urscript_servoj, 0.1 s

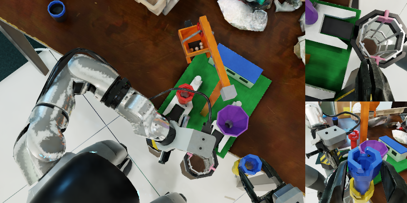R joints -27 -77 50 23 85 -33 76, 262 -176 167, 32 94 -9, 95 -32 -2, 40. L joints -65 35 -77 -15 -77 42 21, 225 -54 42, 24 -55 -80, -92 -38 -1, 0. Camera 82 -61 987, 18 16 -97, 66 -75 0
servoj([-0.4649, -1.3447, 0.8645, 0.4060, 1.4764, -0.5757, 1.3340]) # right
rq_move(122) # right
servoj([-1.1405, 0.6051, -1.3519, -0.2615, -1.3490, 0.7335, 0.3595]) # left
rq_move(255) # left

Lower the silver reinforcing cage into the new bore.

rq_move(255) # right
servoj([-1.0682, 0.5726, -1.3299, -0.3381, -1.4649, 0.7512, 0.5925]) # left
